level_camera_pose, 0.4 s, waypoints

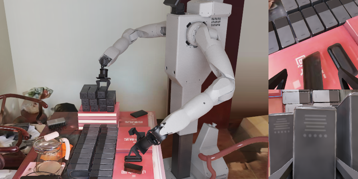R -231 731 1995, -3 90 -44, -100 -1 5, 55. L -7 837 1319, -63 71 30, 42 -1 91, 78. Camera 996, 0 34 94, 100 0 0
R442683749497590456400499505055 L498709580437571530542499591078

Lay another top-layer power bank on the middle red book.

R443676748498590456400500505015 L498709580437571530543499591080
